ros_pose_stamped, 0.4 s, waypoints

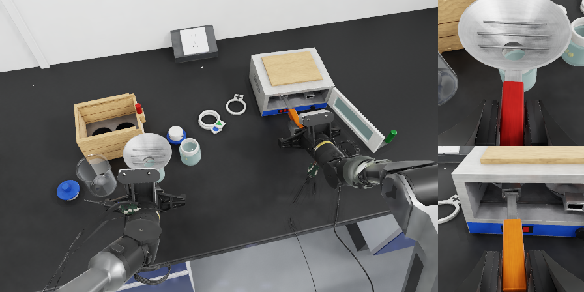R 519 -301 62, 93 4 -37, 4 -100 0, 17. L 394 110 100, 80 -3 -61, -12 -99 -11, 16. Camera 18 34 778, 55 -13 -82, -23 -97 0
right_pose: {position: {x: 0.5187, y: -0.3014, z: 0.0622}, orientation: {x: -0.827, y: -0.019, z: -0.562, w: 0.011}}
right_gripper: {position: 0.0170}
left_pose: {position: {x: 0.3941, y: 0.1104, z: 0.1004}, orientation: {x: -0.893, y: 0.077, z: -0.444, w: 0.021}}
left_gripper: {position: 0.0161}

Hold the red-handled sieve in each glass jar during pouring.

right_pose: {position: {x: 0.5187, y: -0.3014, z: 0.0621}, orientation: {x: -0.826, y: -0.019, z: -0.563, w: 0.011}}
right_gripper: {position: 0.0032}
left_pose: {position: {x: 0.3921, y: 0.1106, z: 0.0959}, orientation: {x: -0.899, y: 0.058, z: -0.434, w: -0.030}}
left_gripper: {position: 0.0000}
